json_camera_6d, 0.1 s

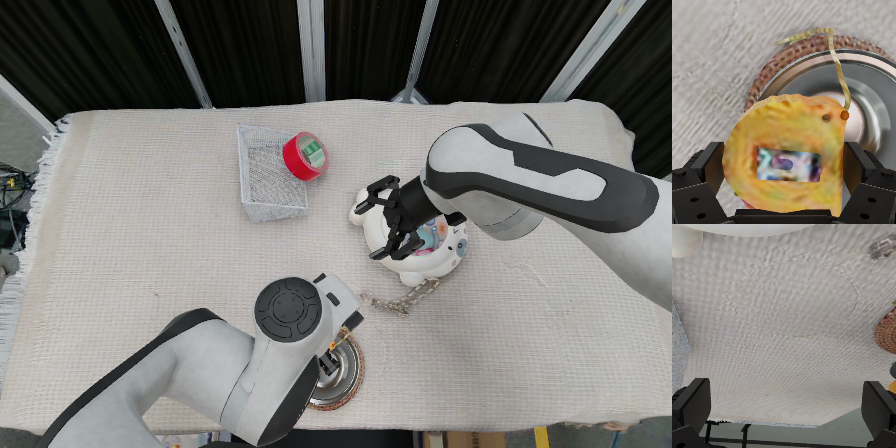R 57 17 756, -68 45 57, 28 89 -37, 85. L -46 210 720, 1 38 93, 66 69 -29, 66. Camera 850, -1 -38 -93
{"right": {"position": [0.057, 0.017, 0.756], "rotation": [0.672, 0.089, 0.735, 0.281, 0.888, -0.365], "gripper": 0.085}, "left": {"position": [-0.046, 0.210, 0.720], "rotation": [0.748, -0.617, 0.246, 0.664, 0.691, -0.285], "gripper": 0.066}}

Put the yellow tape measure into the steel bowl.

{"right": {"position": [0.057, 0.017, 0.756], "rotation": [0.674, 0.090, 0.733, 0.280, 0.887, -0.367], "gripper": 0.085}, "left": {"position": [-0.035, 0.220, 0.713], "rotation": [0.748, -0.617, 0.245, 0.664, 0.691, -0.286], "gripper": 0.026}}
